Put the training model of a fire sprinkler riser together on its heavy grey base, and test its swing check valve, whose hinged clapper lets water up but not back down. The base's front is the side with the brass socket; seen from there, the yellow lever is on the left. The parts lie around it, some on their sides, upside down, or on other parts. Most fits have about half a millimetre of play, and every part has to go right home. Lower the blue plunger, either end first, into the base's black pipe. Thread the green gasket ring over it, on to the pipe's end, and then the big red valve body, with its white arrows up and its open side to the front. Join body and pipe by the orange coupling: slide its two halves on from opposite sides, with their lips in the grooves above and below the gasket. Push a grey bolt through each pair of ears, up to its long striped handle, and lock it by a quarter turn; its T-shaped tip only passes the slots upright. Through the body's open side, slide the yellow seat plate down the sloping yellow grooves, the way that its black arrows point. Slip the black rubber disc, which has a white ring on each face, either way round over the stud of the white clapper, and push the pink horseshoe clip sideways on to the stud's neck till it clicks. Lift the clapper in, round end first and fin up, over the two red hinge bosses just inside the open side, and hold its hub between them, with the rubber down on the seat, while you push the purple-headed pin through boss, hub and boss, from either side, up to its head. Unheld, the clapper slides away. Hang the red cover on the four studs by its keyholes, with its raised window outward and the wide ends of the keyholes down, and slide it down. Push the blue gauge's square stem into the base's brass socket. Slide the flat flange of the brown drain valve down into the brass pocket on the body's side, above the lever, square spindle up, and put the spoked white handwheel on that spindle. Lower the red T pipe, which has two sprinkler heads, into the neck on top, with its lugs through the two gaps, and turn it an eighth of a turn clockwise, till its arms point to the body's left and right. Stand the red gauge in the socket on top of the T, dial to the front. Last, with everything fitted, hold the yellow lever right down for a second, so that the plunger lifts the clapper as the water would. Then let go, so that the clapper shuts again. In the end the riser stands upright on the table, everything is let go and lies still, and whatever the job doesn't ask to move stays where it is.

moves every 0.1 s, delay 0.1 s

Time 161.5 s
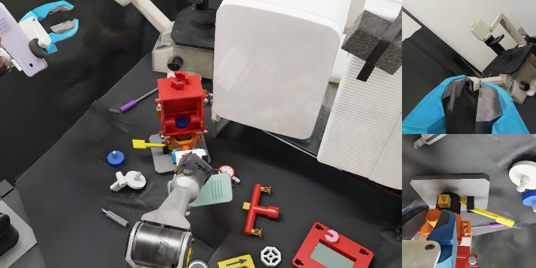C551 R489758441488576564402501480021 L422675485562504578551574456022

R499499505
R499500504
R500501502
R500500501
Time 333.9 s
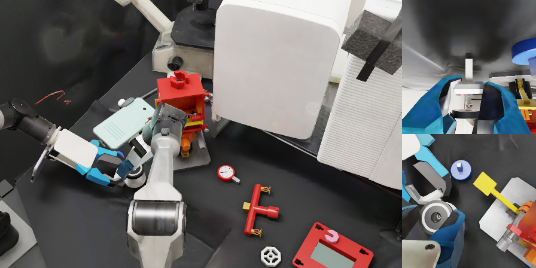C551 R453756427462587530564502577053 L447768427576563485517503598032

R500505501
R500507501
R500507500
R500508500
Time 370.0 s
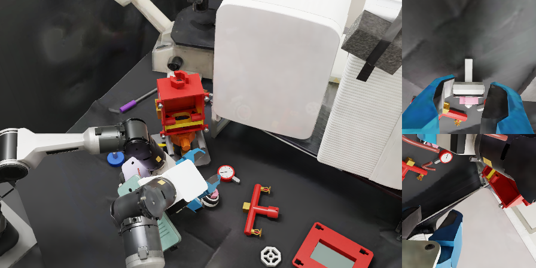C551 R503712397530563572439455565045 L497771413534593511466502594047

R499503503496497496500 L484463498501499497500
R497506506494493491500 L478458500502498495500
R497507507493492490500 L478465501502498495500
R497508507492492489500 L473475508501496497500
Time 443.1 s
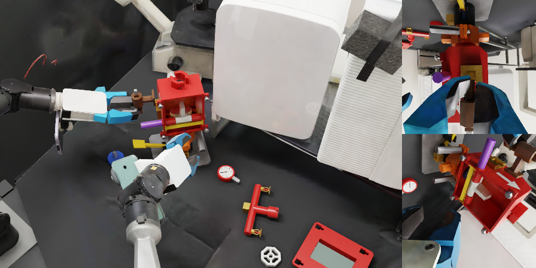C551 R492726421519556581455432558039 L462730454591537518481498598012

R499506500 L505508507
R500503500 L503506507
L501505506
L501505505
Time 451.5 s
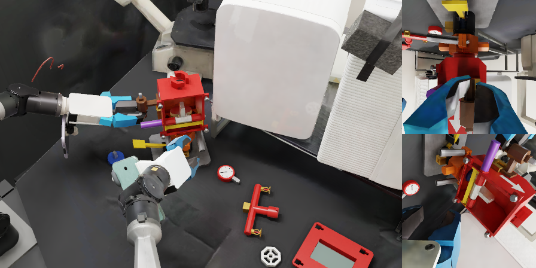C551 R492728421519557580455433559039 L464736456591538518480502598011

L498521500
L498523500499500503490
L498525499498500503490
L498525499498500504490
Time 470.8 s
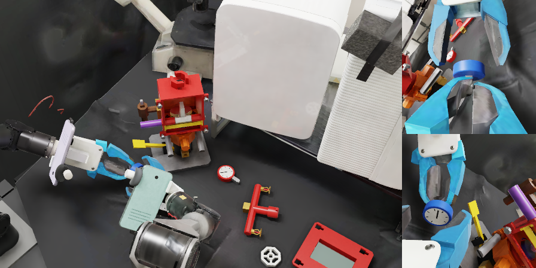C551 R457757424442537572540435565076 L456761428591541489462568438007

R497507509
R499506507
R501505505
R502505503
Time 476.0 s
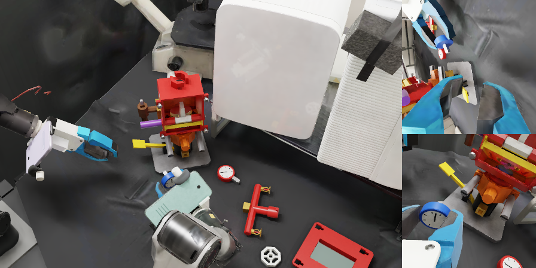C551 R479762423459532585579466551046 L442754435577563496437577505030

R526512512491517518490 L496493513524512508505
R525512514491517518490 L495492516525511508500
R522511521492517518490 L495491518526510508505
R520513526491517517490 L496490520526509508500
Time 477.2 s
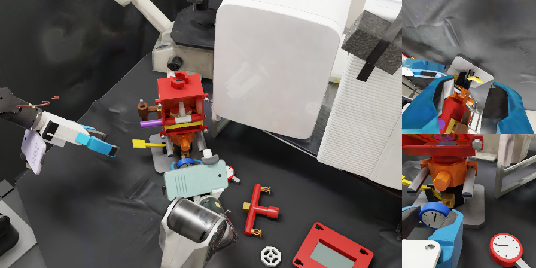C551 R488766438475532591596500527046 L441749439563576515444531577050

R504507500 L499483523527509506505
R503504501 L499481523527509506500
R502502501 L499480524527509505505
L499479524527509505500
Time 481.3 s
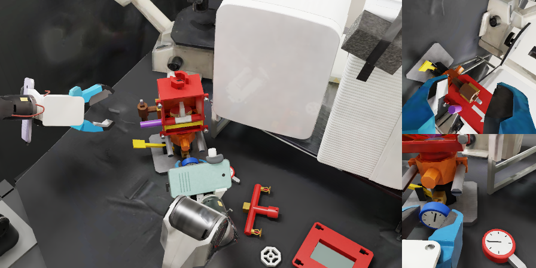C551 R491768439478533592597501523046 L442731456567552554504425566062

R496502500
R496501500
R497501500
hold
hold
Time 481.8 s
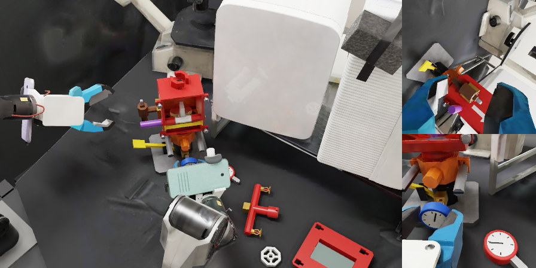C551 R490768439477533592597500524046 L442731456567552554504425566062

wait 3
R498501500
R497501500
R498501500
hold
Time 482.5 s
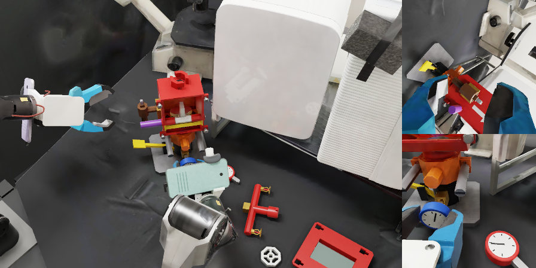C551 R490768440477533592597500524046 L442731456567552554505425566063

hold
hold
R499501500
hold
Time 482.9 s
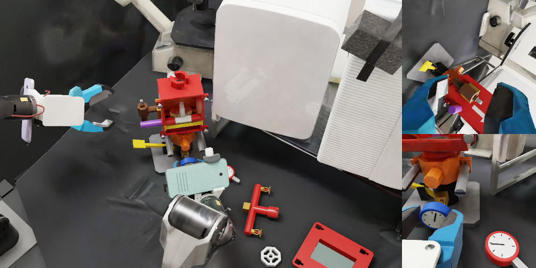C551 R490768440477533592597500524046 L442731456567552554505425566063

R498500501
R498500502
R499500504
R499500505
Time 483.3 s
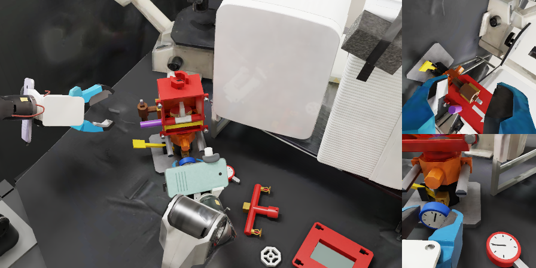C551 R489768440477533592597500524046 L442731456567552554505425566063

R499500506
R500500500
hold
R500500500
hold
R501499499
R501498498
R501498498
hold
R499499499
R499499499
R499499498
R499499499
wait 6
R501499500
R501498500
R501498500
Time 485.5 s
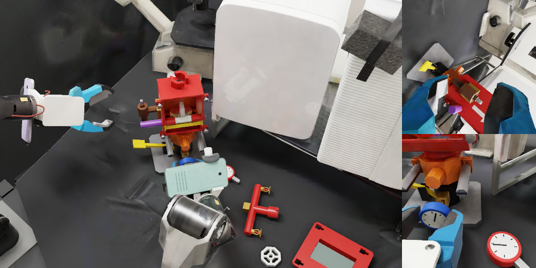C551 R489768440477533591597500524046 L442731456567552554505425566063

R501499501
R501499501
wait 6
R502499501
R503499501
R502500501
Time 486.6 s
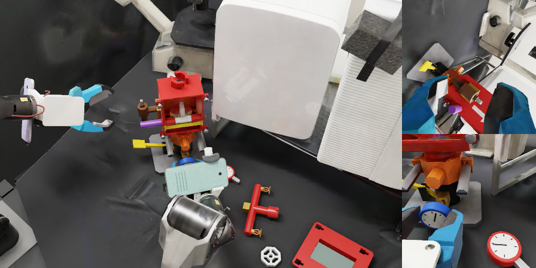C551 R489768440477534591597500524046 L442731456567552554505425566063

hold
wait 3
R500500503
R499500504
R499500504
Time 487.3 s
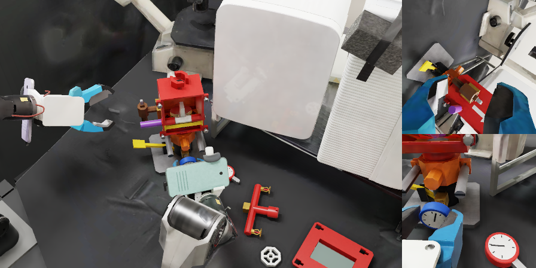C551 R490767440477533592597500524046 L442731456567552554505425566063

R498501505
R498501506
R499501507
R499500507
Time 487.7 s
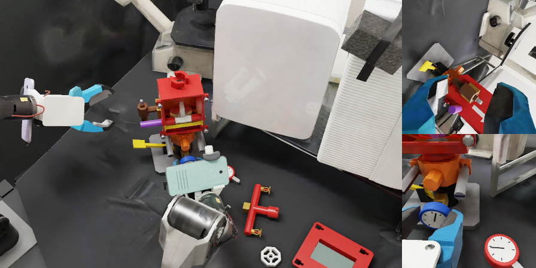C551 R489768441477534591597499525046 L442731456567552554505425566063

R499500507
R499500507
R499500508
R499500508
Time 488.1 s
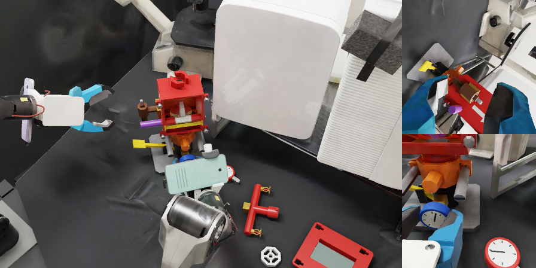C551 R489768442477534591597499525046 L442731456567552554505425566063

R500500508
R500500508
R499500508
R500500506
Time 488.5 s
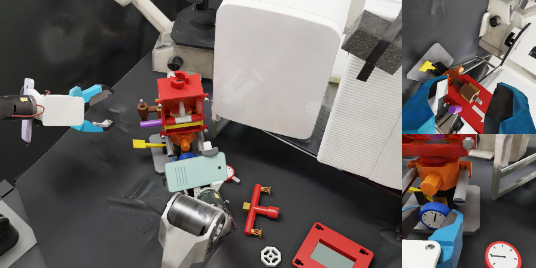C551 R489768444476534591597499525046 L442731456567552554505425566063

R500500504
R501500504
R501500504
R501500503
R501500503
R500500500500500500490
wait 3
R500500500500500500514
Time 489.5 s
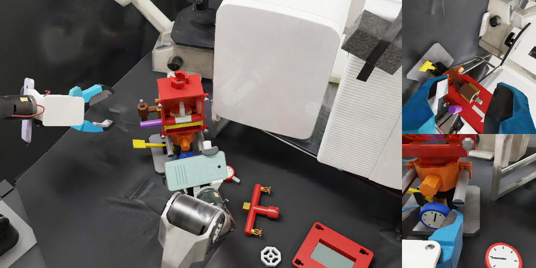C551 R489768444477534591597499525046 L442731456567552554505425566063

R500500500500500500513
R500500500500500500510
hold
R499502499
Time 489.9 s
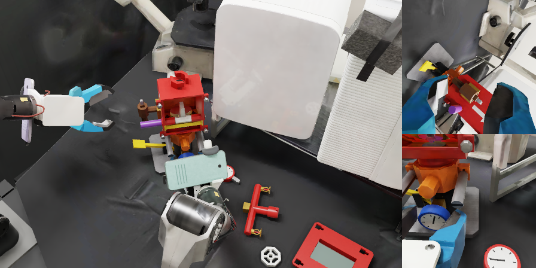C551 R489767445477533591597499525058 L442731456567552554505425566063

R499502499
R503502485
R507503471
R518500468499502498500
R529495472499505494500
R529492480499505493500
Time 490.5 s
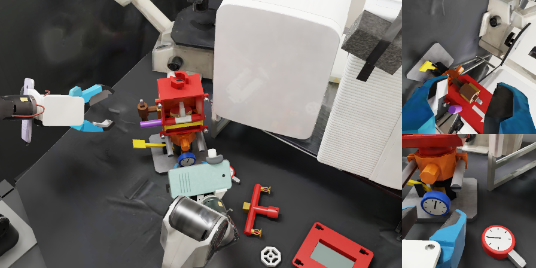C551 R494768437480535592598499521058 L442731456567552554505425566063

R534496485498507492500
R539501487495509491500
R543503488494511491500
R533503491495509493500
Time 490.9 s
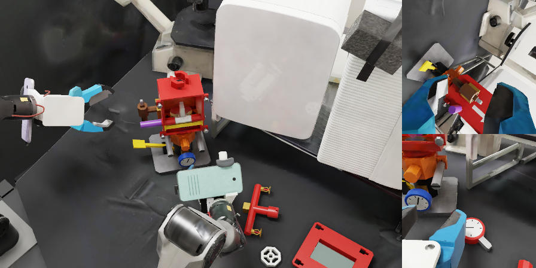C551 R504765434490537592599493514058 L442731456567552554505425566063

R535501491496509493500
R540499490496511493500
R547497489496513492500
R537497491496510493500
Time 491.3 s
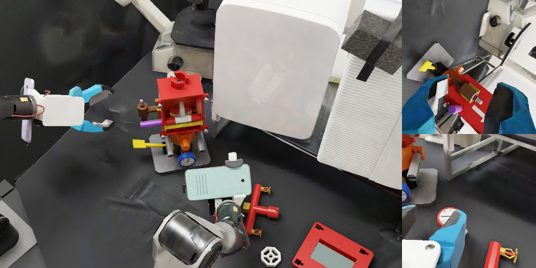C551 R514766431502542591599488504058 L442731456567552554505425566063

R538496489496511494500
R541495487496512493500
R547494485495514493500
R537495488496511494500
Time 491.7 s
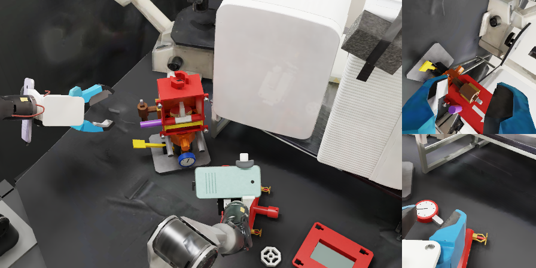C551 R526765427515546588598482492058 L442731456567552554505425566063

R536494485496511495500
R538493481495512495500
R544492477495514495500
R534493482496511496500
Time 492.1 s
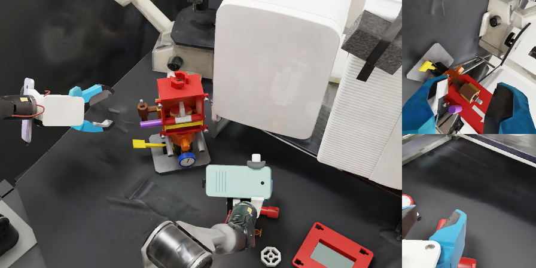C551 R537764423528549583596477481058 L442731456567552554505425566063

R532494479495512497500
R534493475495513497500
R538492471494515497500
R538492466493516498500
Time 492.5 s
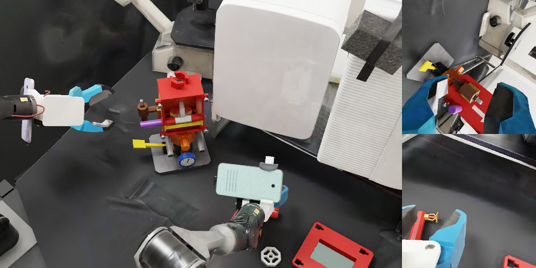C551 R548762415541552575591474468058 L442731456567552554505425566063

R536493463493517499500
R532494463493516500500
R527495459493516502505
R523495456493516504505
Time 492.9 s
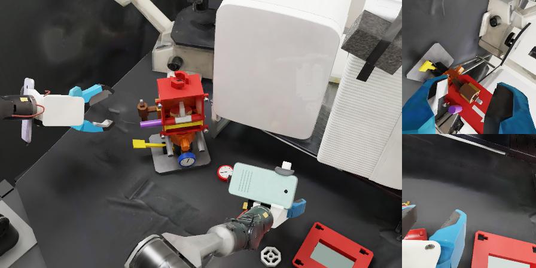C551 R556760405552557564585472455059 L442731456567552554505425566063

R518496460494515504500
R511498458494515507500
R506499455494516509500
R503500462494513508500
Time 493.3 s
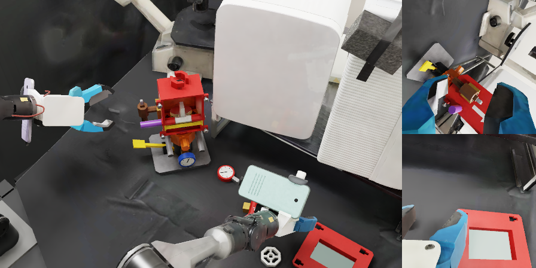C551 R561759391558565549577475441062 L442731456567552554505425566063

R494502463494512510500
R485504461494512513500
R486503468496509511500
R479505472497507513500
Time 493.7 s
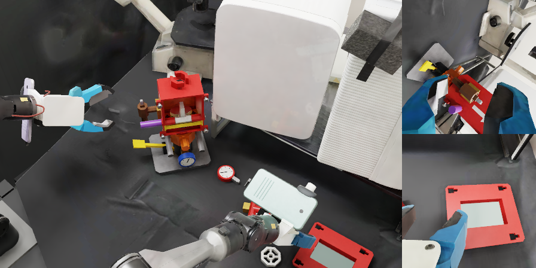C551 R557760381555574538571482432062 L442731456567552554505425566063

R474506477497505514500
R472506479497505514500
R475510484498503511500
R480511489498502509500
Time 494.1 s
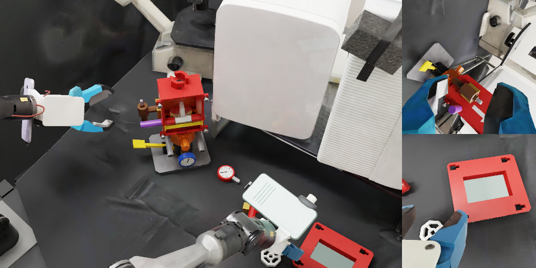C551 R549762376546582535569492428062 L442731456567552554505425566063

R484512492499501507500
R486513491498501506500
R487513491498500505500
R488512491498500505500
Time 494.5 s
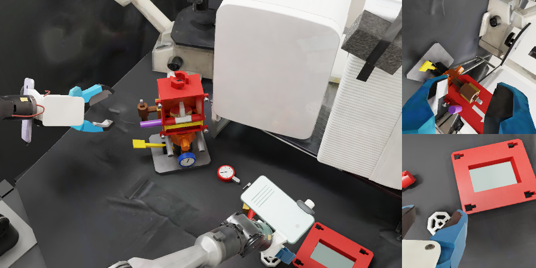C551 R546763376542583535568496427062 L442731456567552554505425566063

R489511491498500505500
R489511492498500505500
R488512492498500505500
R490511492497500504500
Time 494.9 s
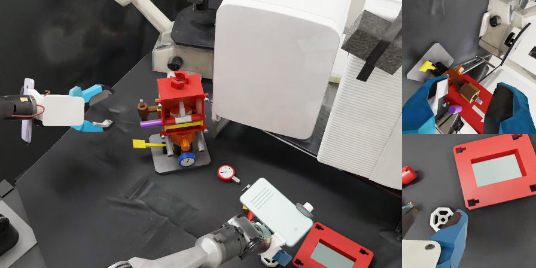C551 R544765376539585536568500426062 L442731456567552554505425566063

R492509492497500503500
R494507492497500502500
R494507492497499502500
R494507492497499502500
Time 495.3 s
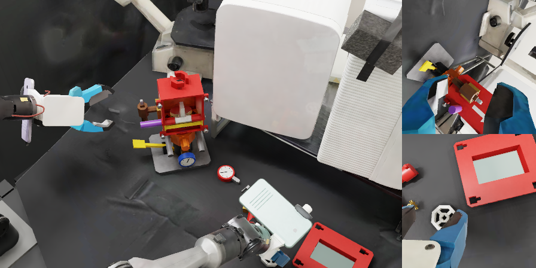C551 R543766376539585536567500426062 L442731456567552554505425566063

R494507492497499502500
R495506493
R498504495
R500501497
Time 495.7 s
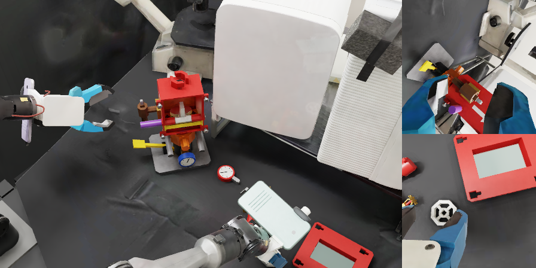C551 R541767374537587534568500426062 L442731456567552554505425566063

hold
hold
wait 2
R502507502
R503513503
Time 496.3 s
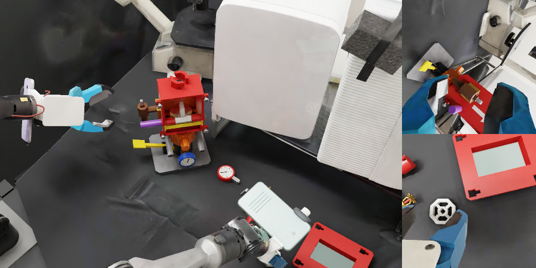C551 R541768374537587534568500427062 L442731456567552554505425566063

R504513503
R505512505
R506510506
R505510506
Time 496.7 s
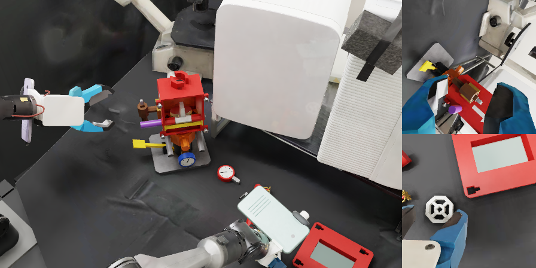C551 R542772373536587533568499427062 L442731456567552554505425566063

R505509506
R505508506
R505508506
R504508506
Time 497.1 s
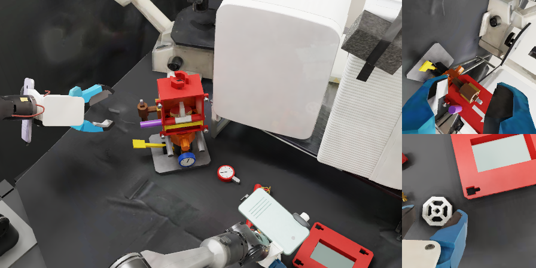C551 R542775374536587533568499427062 L442731456567552554505425566063

R504506505
R503503504
R503501504
R503500504
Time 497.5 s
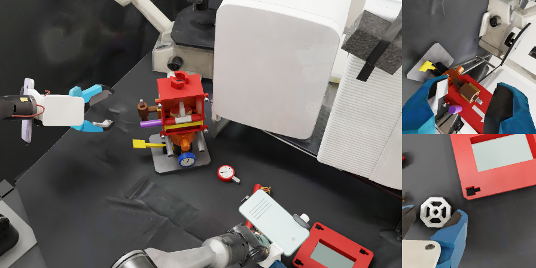C551 R542776374536587533568499427062 L442731456567552554505425566063

R503500504
R503501504
R502500503
R501500502
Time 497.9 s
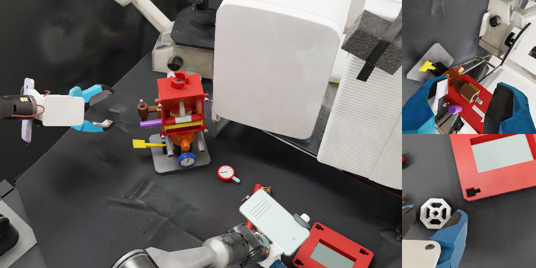C551 R543776375537587534568500427062 L442731456567552554505425566063

hold
hold
hold
hold
R500500500500500500460
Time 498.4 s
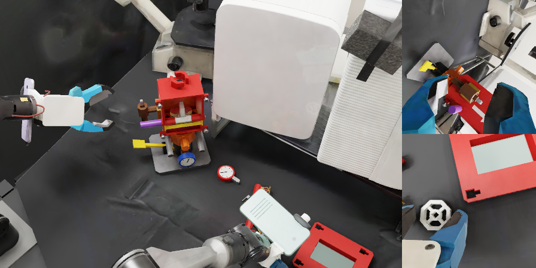C551 R543776375537587534568500427062 L442731456567552554505425566063

R500500500500500500460
R500500501500500500460
R500500501500500500460
R500500500500500500460
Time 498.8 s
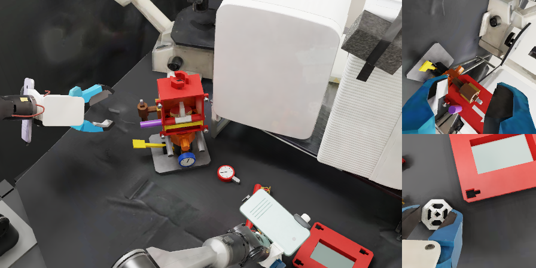C551 R543776375537587534568500427045 L442731456567552554505425566063

R500500500500500500460
R500489500 L507494488497503497500
R500478500 L513488475494506493500
R499474500 L515485473493507492500
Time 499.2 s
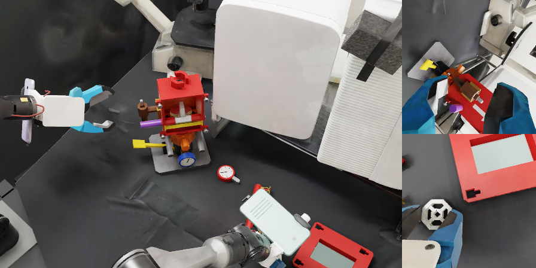C551 R543775375536587534568500426045 L444731453569552550505428569063

R497464501502498501490 L514481474493508490500
R494458502503496502490 L513480476492508489500
R492461502503494502490 L511482479493508490500
R484462507506492503490 L512483479493508490500
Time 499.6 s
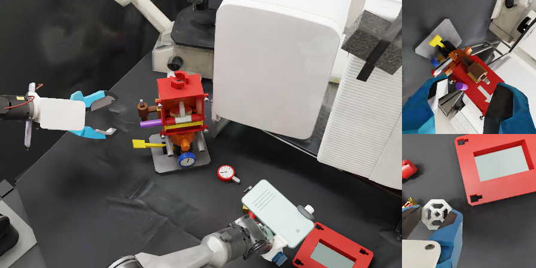C551 R542764376534587537570503428045 L448727445578549539503435576063

R477464510508490505490 L511485480493509490500
R474465512509489506490 L511487481492509490500
R470466515509488506490 L512489480491509490500
R467466517510487506490 L512490479490510490500
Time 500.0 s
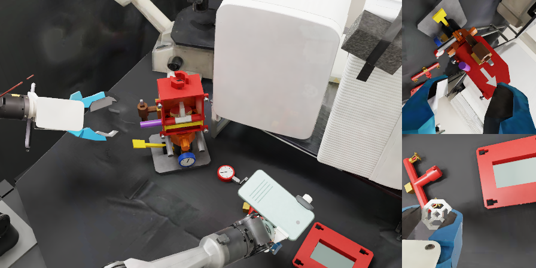C551 R536755380524585548576514436045 L450721439586543528503440580063

R467469516510487506490 L511492480490509490500
R466470517510487506490 L511492479490510490500
R464470518510487506490 L512491478490510490500
R465471518510488506490 L512491478490509490500
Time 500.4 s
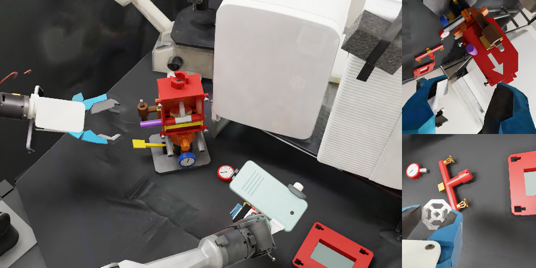C551 R526747386511580559582526449045 L454718433592536517505449586063

R464470518510488506490 L514488473490509490500
R462470519511487506490 L515485470490509490500
R462470519511487506490 L516484468490509490500
R460471519511487505490 L512489476493508493500
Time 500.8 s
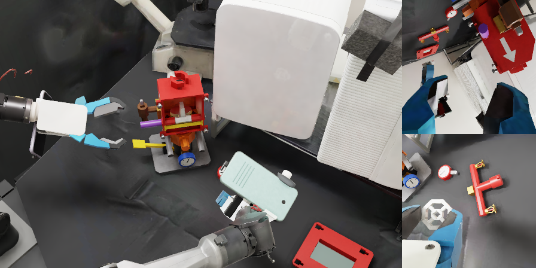C551 R518741392500575566585535460045 L457715426596528508506455589063

R459471520511487505490 L507495485495505496500
R457471520511487505490 L504499492497503499500
R467477514508491504490 L503501494498502500500
R467477514508491504490 L502501495
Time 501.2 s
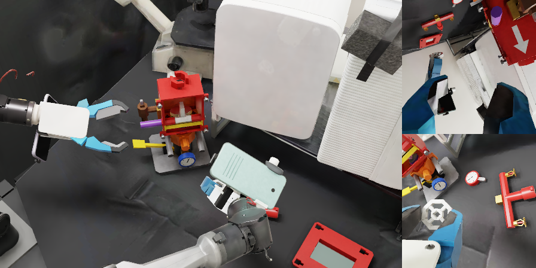C551 R508735398489567573586543473045 L459712422597524503508459591063

R464476515509490504490 L502501496
R458473518510489505490 L502501497
R466478512508491504490 L501501498
R465478512507491505490
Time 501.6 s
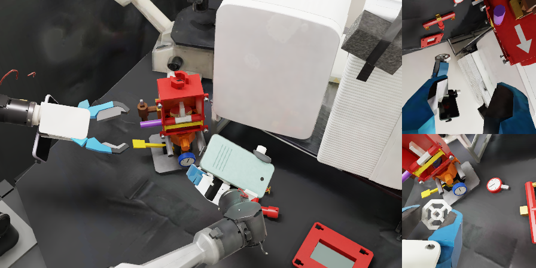C551 R498729405479559578586549486045 L459713422597525502509459591063

R462478514507489505490
R457476517508487506490
R468480512506490505490
R468480513506491505490
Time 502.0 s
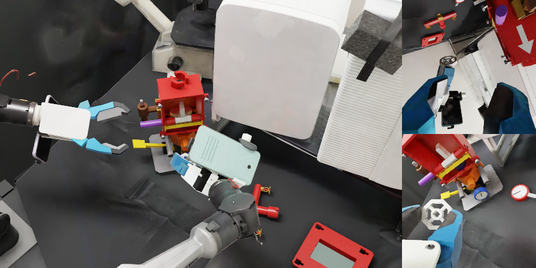C551 R489725409470554579585553496045 L459713421597525501509460591063

R464478514507491505490
R461477516507490505490
R472480514506493504490
R478481513505495503490
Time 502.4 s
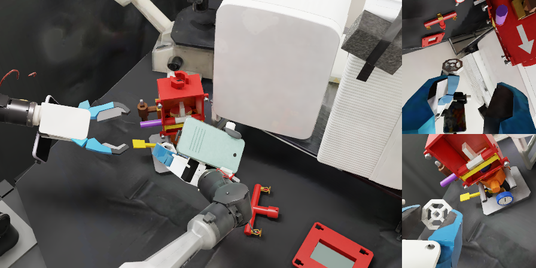C551 R477720414458547578581558508045 L459713421597525501509460591063

R481483512505497502490
R482484512504498502490
R483485510504498502490
R486486509503498502490
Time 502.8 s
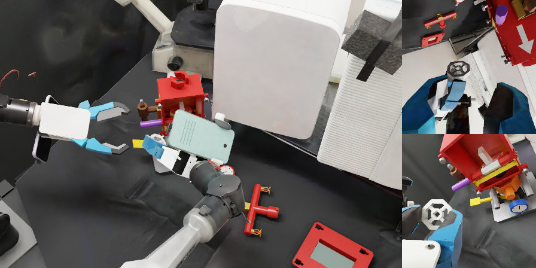C551 R472717417456545578581558512045 L459713421597525501509460591063

R489487507503498503490
R490487506502499503490
R490488506502499502490
R490488506502499502490
